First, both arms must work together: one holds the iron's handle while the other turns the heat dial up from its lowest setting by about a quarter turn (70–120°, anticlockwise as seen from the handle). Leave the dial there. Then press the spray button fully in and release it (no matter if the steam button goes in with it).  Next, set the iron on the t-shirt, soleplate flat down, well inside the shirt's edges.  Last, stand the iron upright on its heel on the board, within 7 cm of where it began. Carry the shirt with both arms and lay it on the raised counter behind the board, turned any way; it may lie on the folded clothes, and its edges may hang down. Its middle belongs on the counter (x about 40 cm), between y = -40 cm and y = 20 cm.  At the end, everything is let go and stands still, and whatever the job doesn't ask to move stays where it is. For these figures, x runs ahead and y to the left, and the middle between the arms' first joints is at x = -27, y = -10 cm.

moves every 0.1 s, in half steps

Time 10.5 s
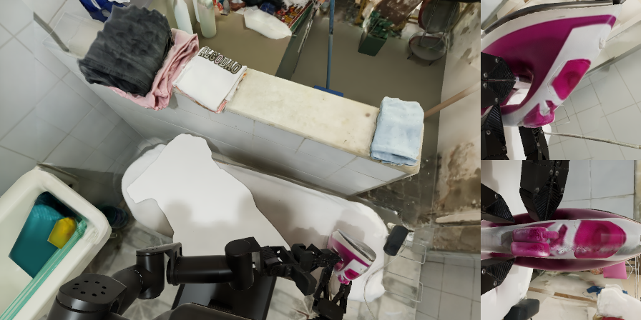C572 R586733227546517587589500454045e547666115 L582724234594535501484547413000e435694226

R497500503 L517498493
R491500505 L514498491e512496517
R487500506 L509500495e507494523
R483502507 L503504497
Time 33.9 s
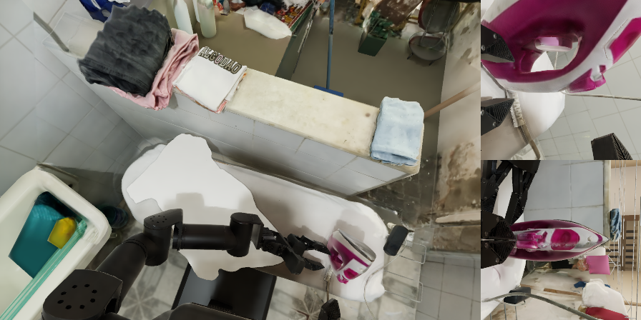C572 R573719203547511588588500453000e541651105 L575741232588540473457538418047e438686247

L459488521
L462490527497494499500
L455484531496490499500
L449490539496490499500
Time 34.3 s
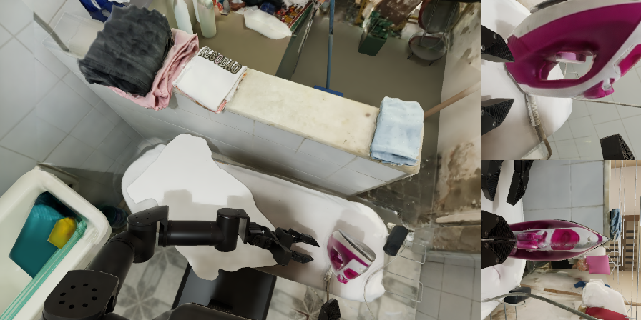C572 R573719203547511588588500453000e541651105 L566741239589540477462536415047e428686249

L449492539496490499500
L447490540496490499500
L447490540496490499500
L448492542496490499500
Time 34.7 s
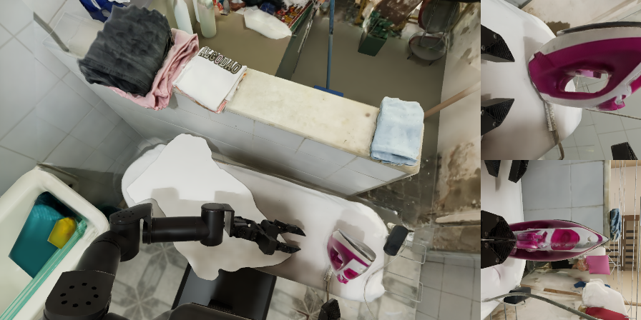C572 R573719203547511588588500453000e541651105 L555741248590540482468533411047e417684250

L448490542496490499500e448496487
L450490541496490499500e452496486
L449492539493488498500
L447490540495490497500
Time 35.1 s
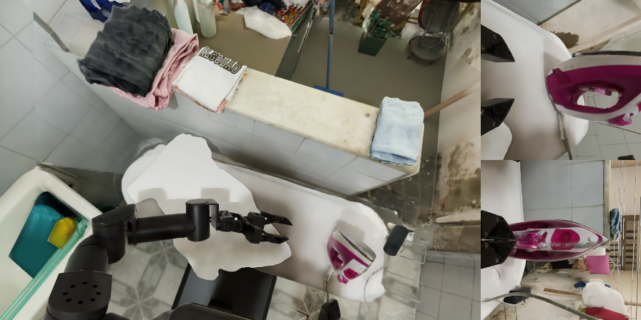C572 R573719203547511588588500453000e541651105 L544741257591540488475529408047e407682249

L450490541496490499500
L450490541496490499500
L448490542496490499500
L448490542496490499500
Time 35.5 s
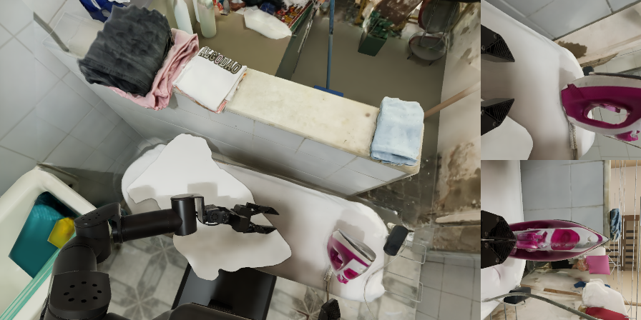C572 R573719203547511588588500453000e541651105 L533741266591541494482526405047e399679248

L450488541497490499500e462488487
L450490541497490499500e464488484
L451492536496490499500
L449492539496490499500
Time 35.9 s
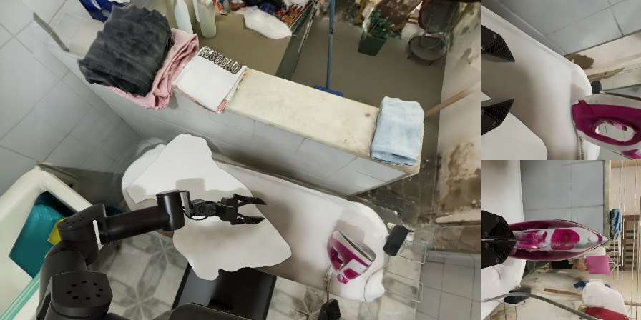C572 R573719203547511588588500453000e541651105 L522740276591542500489523403047e392676247

L450488541496490499500
L450490541496490499500
L449490539496490499500
L448494542496490501500
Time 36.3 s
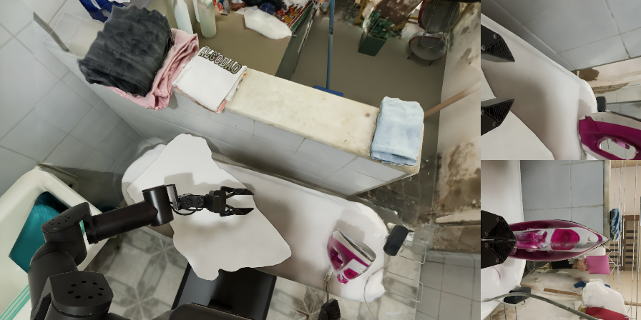C572 R573719203547511588588500453000e541651105 L511740285590543506497519402047e386672246

L450494541498490501500
L450492541497490499500e477488486
L448492542496490499500e479490486
L450494541496490499500
